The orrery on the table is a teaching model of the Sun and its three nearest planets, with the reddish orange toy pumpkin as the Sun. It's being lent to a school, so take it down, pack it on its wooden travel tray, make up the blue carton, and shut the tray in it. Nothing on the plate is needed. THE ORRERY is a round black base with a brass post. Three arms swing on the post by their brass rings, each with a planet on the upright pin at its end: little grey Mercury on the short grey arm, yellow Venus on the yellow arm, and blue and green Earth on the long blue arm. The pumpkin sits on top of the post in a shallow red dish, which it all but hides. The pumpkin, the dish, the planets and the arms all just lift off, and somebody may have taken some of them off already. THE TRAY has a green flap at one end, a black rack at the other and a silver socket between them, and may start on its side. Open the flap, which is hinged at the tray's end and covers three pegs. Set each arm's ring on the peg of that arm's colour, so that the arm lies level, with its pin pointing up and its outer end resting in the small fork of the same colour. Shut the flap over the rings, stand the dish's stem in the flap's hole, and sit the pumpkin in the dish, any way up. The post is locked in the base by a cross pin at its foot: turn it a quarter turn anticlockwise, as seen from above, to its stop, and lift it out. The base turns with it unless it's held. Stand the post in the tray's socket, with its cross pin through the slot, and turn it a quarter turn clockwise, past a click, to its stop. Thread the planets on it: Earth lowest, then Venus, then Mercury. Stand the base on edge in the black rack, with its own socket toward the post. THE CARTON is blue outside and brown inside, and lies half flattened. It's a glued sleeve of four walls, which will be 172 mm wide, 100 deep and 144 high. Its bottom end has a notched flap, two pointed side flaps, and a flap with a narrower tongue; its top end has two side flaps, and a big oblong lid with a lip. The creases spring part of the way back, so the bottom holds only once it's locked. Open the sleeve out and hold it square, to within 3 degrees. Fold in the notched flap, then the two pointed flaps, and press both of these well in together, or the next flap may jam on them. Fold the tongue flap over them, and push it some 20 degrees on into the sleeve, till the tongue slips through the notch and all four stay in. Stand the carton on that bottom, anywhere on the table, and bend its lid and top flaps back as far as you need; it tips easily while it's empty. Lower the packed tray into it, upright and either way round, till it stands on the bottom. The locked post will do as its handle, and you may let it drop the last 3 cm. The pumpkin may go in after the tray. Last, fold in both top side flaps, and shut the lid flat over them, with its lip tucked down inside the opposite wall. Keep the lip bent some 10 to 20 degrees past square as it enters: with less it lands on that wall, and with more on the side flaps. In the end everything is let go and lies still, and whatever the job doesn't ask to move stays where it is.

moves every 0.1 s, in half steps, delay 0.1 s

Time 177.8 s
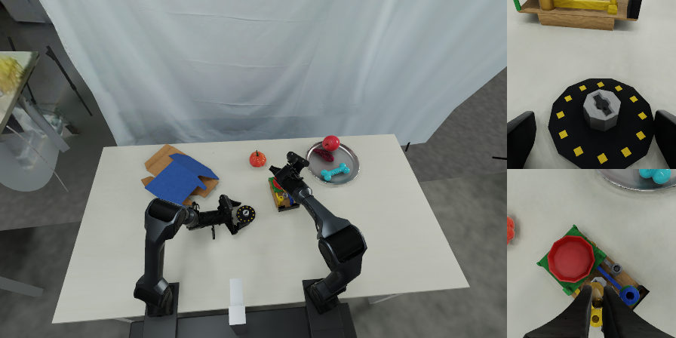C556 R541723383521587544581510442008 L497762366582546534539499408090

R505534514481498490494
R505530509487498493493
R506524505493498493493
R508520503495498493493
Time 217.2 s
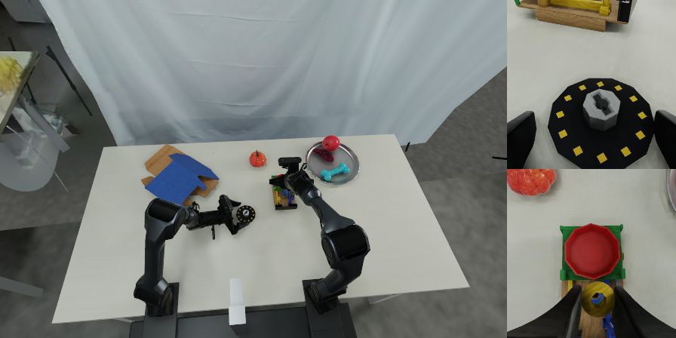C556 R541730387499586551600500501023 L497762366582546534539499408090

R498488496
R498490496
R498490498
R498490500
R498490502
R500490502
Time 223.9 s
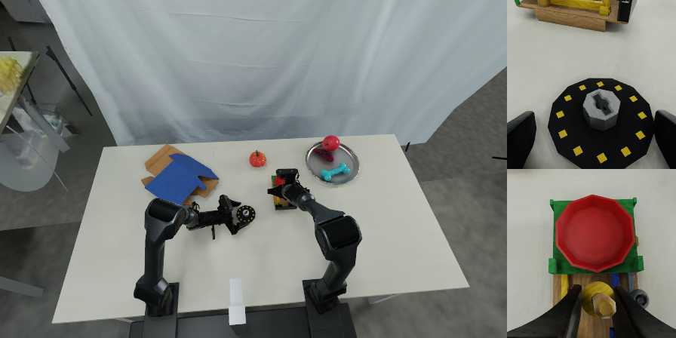C556 R541747386500586551600501500027 L497762366582546534539499408090

R502500502500500498507
hold
hold
hold
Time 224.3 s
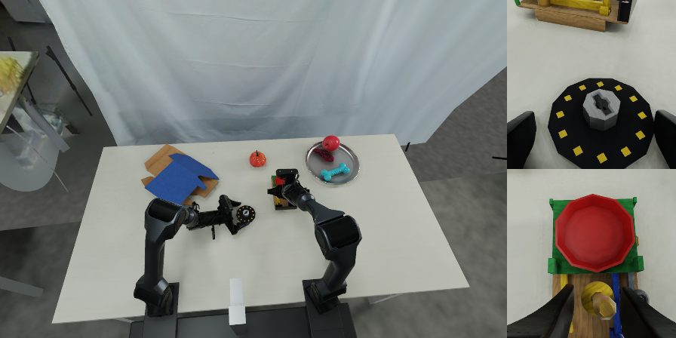C556 R541747386500586551600500500034 L497762366582546534539499408090

hold
hold
hold
hold
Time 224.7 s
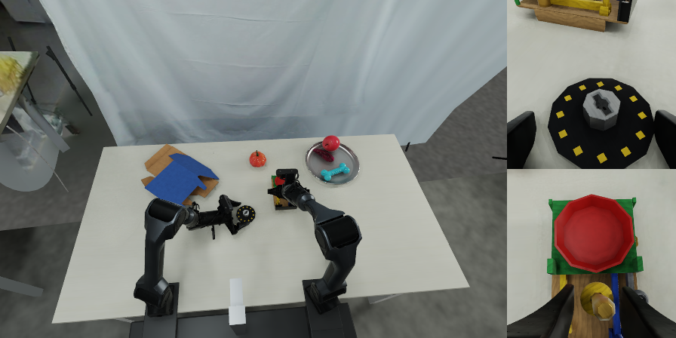C556 R541747386500586551600500500034 L497762366582546534539499408090

R499476486
R497454472
R507434465500486502500
R514428459498472502500
R525444466496452500500
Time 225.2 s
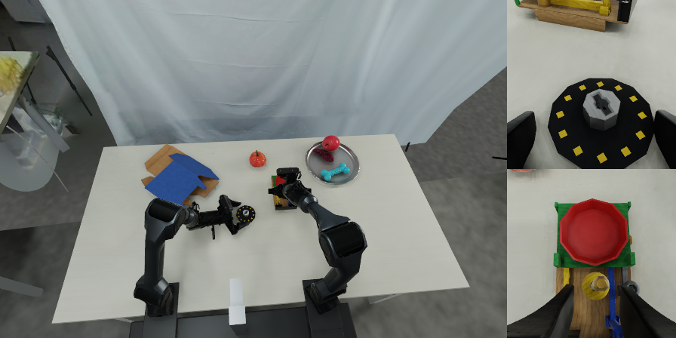C556 R541738382497585552600500506034 L497762366582546534539499408090

R535462473494440499500
R536480483494432499500
R531488489496430500500
R526488500500428500500
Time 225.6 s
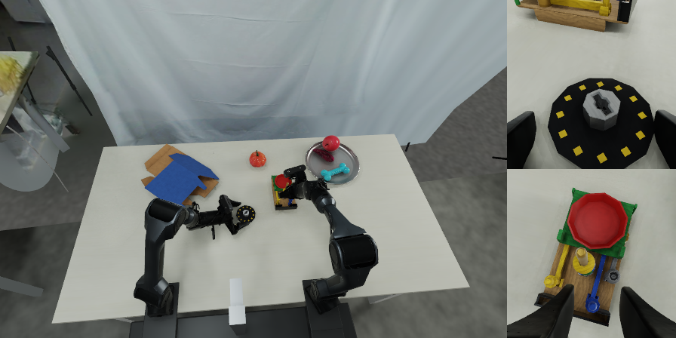C556 R548734379479588543590500543034 L497762366582546534539499408090

R523492508502428500500
R525498512502430500500
R523500510500430502500
R521510512500430502500
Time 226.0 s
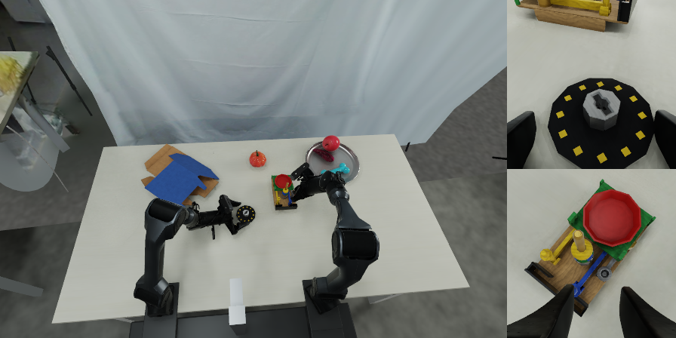C556 R553734380467589533571500571034 L497762366582546534539499408090

R519518512502430502500
R509532513502438502495
R501540514502448502495
R497534512502462504495
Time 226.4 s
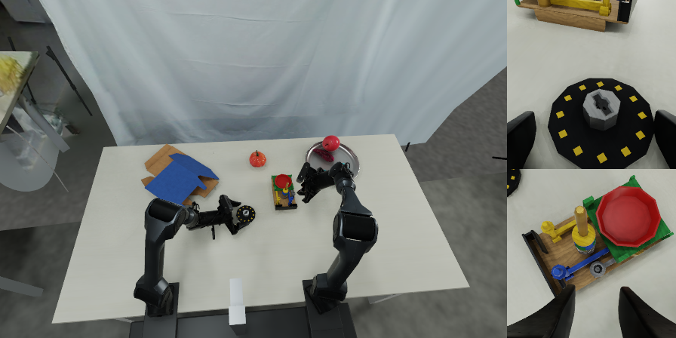C556 R556739383459589519541500591030 L497762366582546534539499408090

R497526510502474504500
R497510506502486504500
R498500504502494504500
R498494504
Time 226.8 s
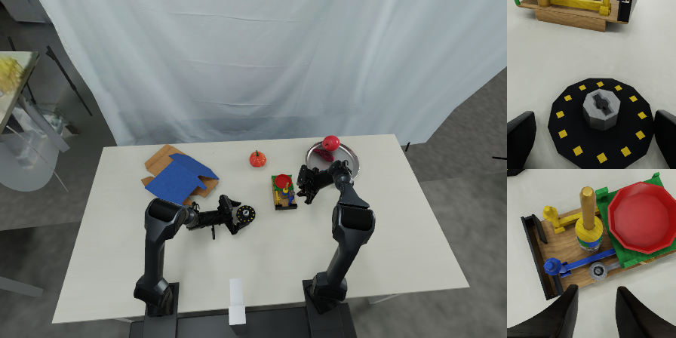C556 R555743384457589513531501595028 L497762366582546534539499408090

R498494504
R498494502
R498494502
R500496502
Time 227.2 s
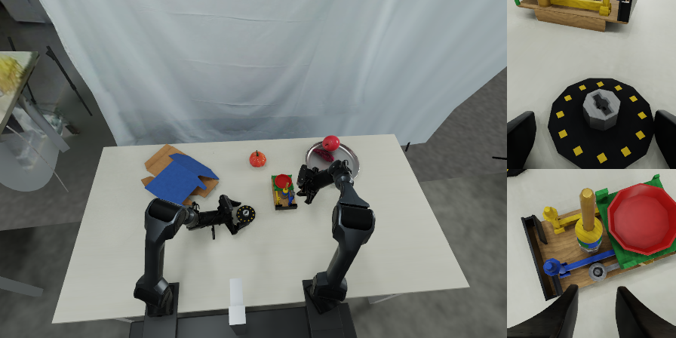C556 R555743384456589513530501595028 L497762366582546534539499408090

hold
hold
hold
hold
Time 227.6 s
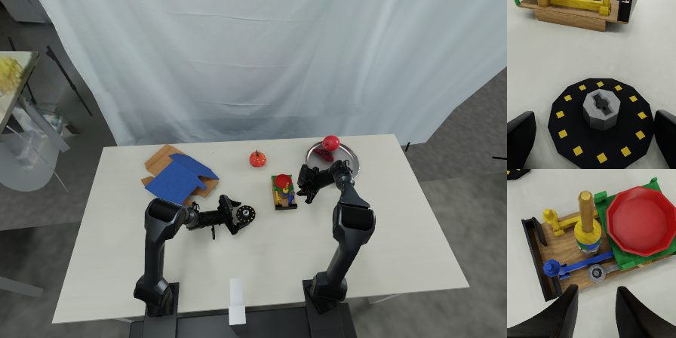C556 R555743384455588514531501595028 L497762366582546534539499408090

hold
R492514501
R486528503
R482538504
R480542502
R482534500
R484530499
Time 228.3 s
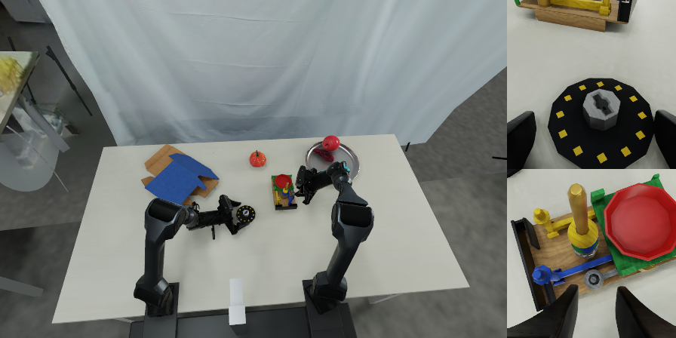C556 R553748385455588514531501595028 L497762366582546534539499408090

R484526501
R488522499
R488520499
R486520499
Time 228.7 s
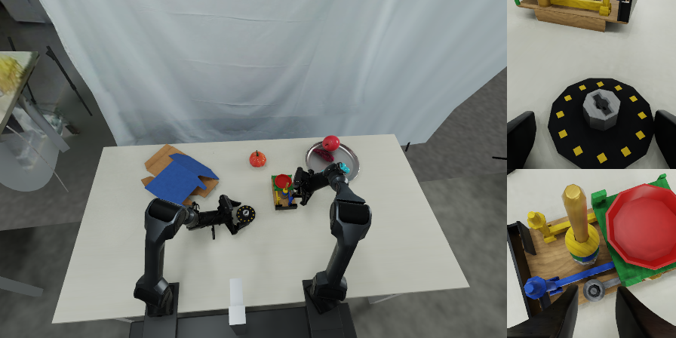C556 R552750386455588514531500595028 L497762366582546534539499408090

R486522499
R486522499
R488518497
R490514497
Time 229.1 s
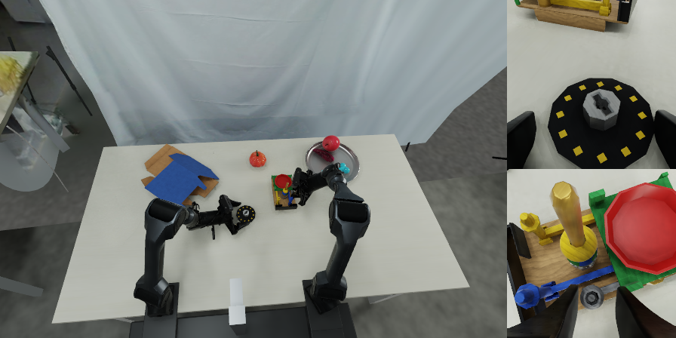C556 R550752387455588514531500595028 L497762366582546534539499408090

R494510495500500500495
R495508493500500500495
R497508494500500498492
R496508496500500498492
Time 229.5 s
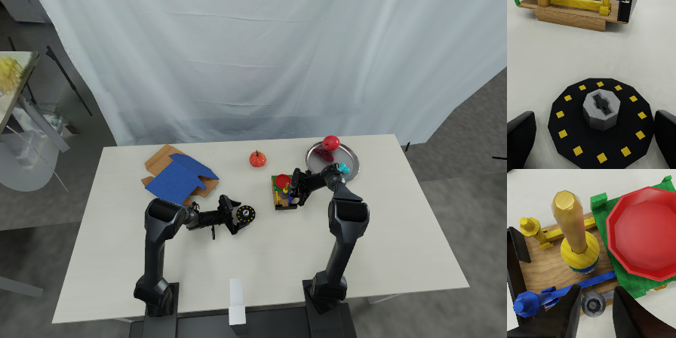C556 R550753386454588514531501595021 L497762366582546534539499408090

R496506496500500498492
R500502500500500498493
R500502500500500498493
R500502498500500500495
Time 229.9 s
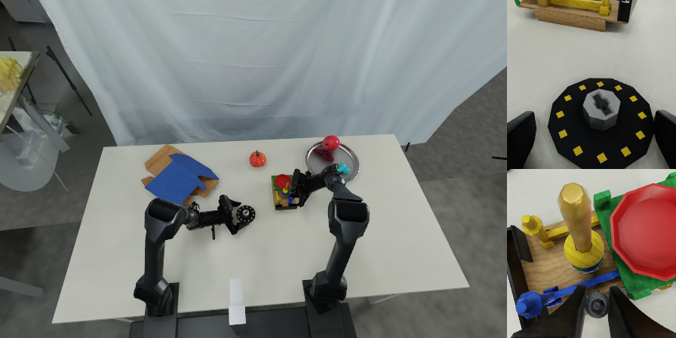C556 R550753386454588514531501595016 L497762366582546534539499408090

R500500498500500500495
R500502498500500500506
hold
hold
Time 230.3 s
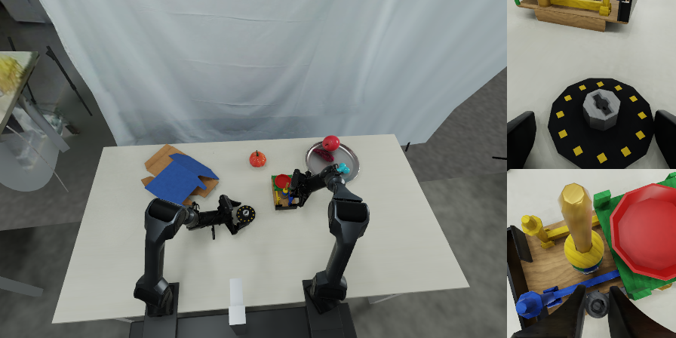C556 R550753386454588514531501595016 L497762366582546534539499408090

hold
R500494500
R500484502502500498500
R502474502
R506464505
R506446503
R506432501
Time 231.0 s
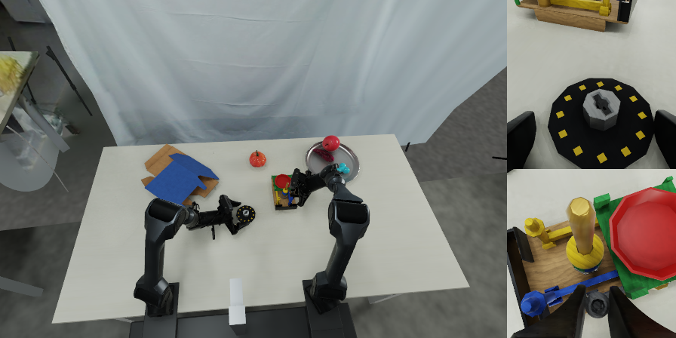C556 R550751386455588515531499595016 L497762366582546534539499408090

R504412500500504502500
R502402500498510502500
R498398502498522502500
R492396503500532500500
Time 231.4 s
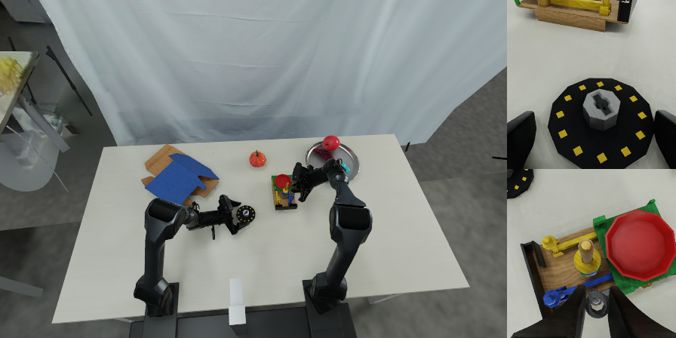C556 R549738386455588517535500594016 L497762366582546534539499408090

R484418505500540500500
R478436504500544500500
R479460506502548502500
R483476509502552500500
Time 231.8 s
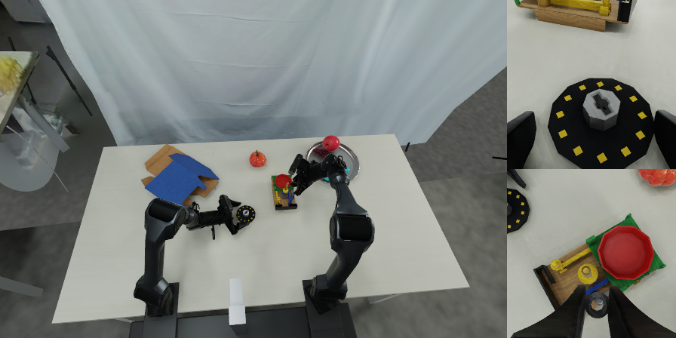C556 R546727386460588525555501584016 L497762366582546534539499408090

R487486509502552500500
R489488509502552500500
R489488509504552500500
R489488509504552500500
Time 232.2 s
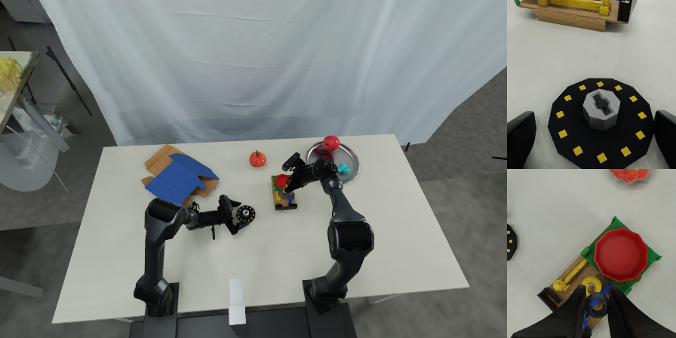C556 R542727386468588535575501566017 L497762366582546534539499408090

R491492509504544500500
R493496509504538500500
R497496508506526501500
R501498508506516501500
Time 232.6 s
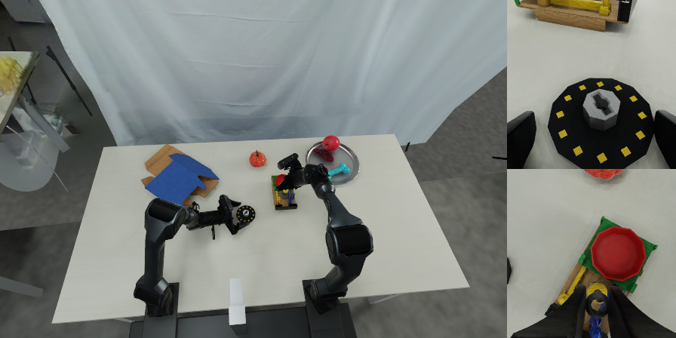C556 R540729386477588541588501548017 L497762366582546534539499408090

R503500508506508501500
R503502508
R501498508
R501494508
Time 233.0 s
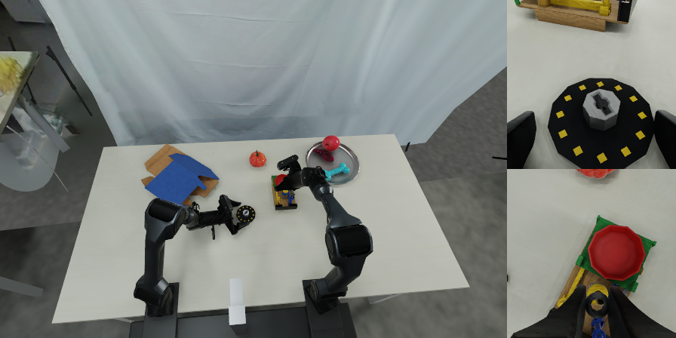C556 R540730386478588542589500546017 L497762366582546534539499408090

R501492506
R501492506
R501494506
R501492506
R501492506
R500494504
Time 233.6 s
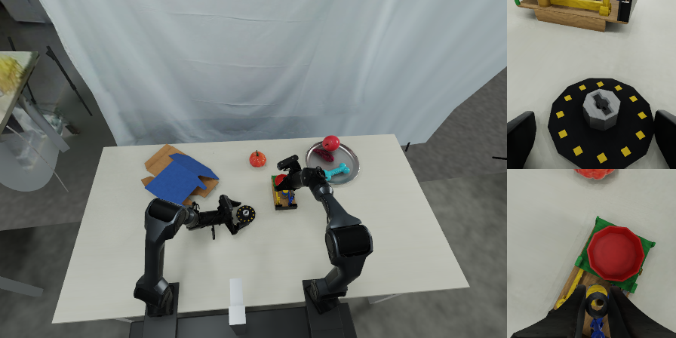C556 R540730386478588542589500546017 L497762366582546534539499408090

R500494504
R500494504
R502494504
R500494504
R500496502
